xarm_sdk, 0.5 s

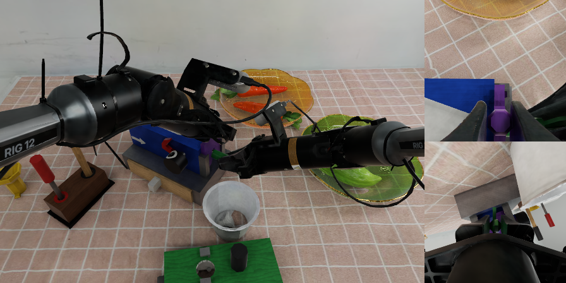R 405 1 77, 30 83 -46, -79 49 36, 16. L 424 31 149, 55 -34 -76, -52 -85 1, 15. Camera 13 19 529, 70 1 -71, -1 -100 -3
right.set_servo_cartesian([405.1, 0.9, 76.6, 142.3, 54.1, -153.7])
right.set_gripper_position(138)
left.set_servo_cartesian([424.4, 31.0, 148.8, 179.1, -40.3, -30.7])
left.set_gripper_position(125)

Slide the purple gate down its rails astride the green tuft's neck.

right.set_servo_cartesian([405.3, 0.6, 80.3, 142.0, 54.3, -154.1])
right.set_gripper_position(0)
left.set_servo_cartesian([423.6, 30.7, 135.8, 179.3, -40.0, -31.1])
left.set_gripper_position(0)
